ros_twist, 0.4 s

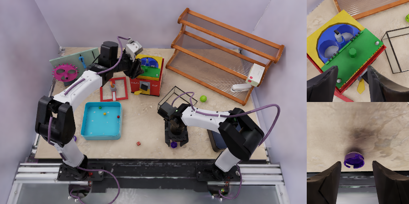R 136 -117 27, -1 0 -100, 1 -100 0, 52. L 439 56 222, 54 -73 -42, -81 -59 0, 49. Camera -155 3 963, 48 -2 -88, 0 -100 2

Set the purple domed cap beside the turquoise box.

right_twist: {linear: {x: 0.000, y: 0.000, z: 0.000}, angular: {x: 0.00, y: 0.00, z: 0.00}}
right_gripper: {position: 0.053}
left_twist: {linear: {x: 0.000, y: 0.000, z: 0.000}, angular: {x: 0.00, y: 0.00, z: 0.00}}
left_gripper: {position: 0.048}
